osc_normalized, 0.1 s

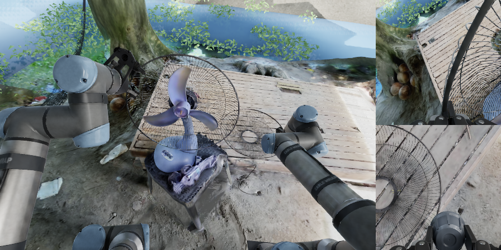R 508 -469 268, 19 -17 -97, -83 -55 -6, 41. L 462 249 645, 74 0 -68, -40 -81 -43, 3. Camera -55 1 1068, 63 4 -77, 8 -100 1

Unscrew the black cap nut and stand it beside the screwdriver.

[0.092, -0.125, -0.088, 0.033, 0.022, -0.118, 0.41, 0.000, 0.000, 0.000, 0.000, 0.000, 0.000, 1.00]
